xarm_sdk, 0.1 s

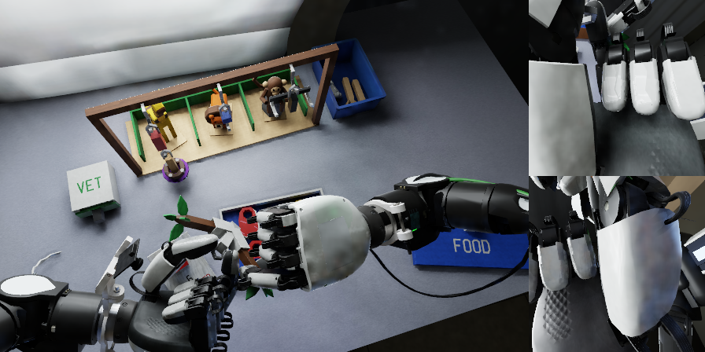R 288 28 157, -23 74 -63, 7 -63 -77, 10, tips 24 90 78, 27 57 83, 23 74 8, 41 72 -2, 58 70 -13. L 319 61 189, 70 -71 -1, -69 -68 -25, 13, tips 35 -91 68, 36 -56 74, 15 -76 6, 30 -74 -6, 46 -72 -18. Camera 225 27 636, 36 -7 -93, -20 -98 0
right.set_servo_cartesian([287.9, 27.8, 157.5, -129.1, 5.6, 12.9])
right.set_gripper_position(90)
right.move_thumb(23.6, 90.5, 77.7)
right.move_index(27.2, 57.4, 83.2)
right.move_middle(23.2, 74.4, 8.0)
right.move_ring(40.5, 72.0, -2.3)
right.move_little(57.7, 69.6, -13.1)
left.set_servo_cartesian([319.1, 60.9, 189.0, -92.3, -75.6, -133.4])
left.set_gripper_position(111)
left.move_thumb(34.7, -90.7, 67.6)
left.move_index(35.7, -55.6, 74.5)
left.move_middle(14.9, -75.9, 5.7)
left.move_ring(30.1, -74.2, -5.6)
left.move_little(45.6, -72.4, -17.9)

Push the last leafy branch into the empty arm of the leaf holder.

right.set_servo_cartesian([287.0, 24.0, 156.3, -129.1, 5.6, 12.4])
right.set_gripper_position(161)
right.move_thumb(23.6, 90.6, 77.7)
right.move_index(27.2, 56.8, 83.5)
left.set_servo_cartesian([318.9, 60.3, 189.6, -91.9, -76.1, -134.4])
left.set_gripper_position(0)
left.move_thumb(34.9, -90.9, 67.4)
left.move_index(35.8, -55.1, 74.7)
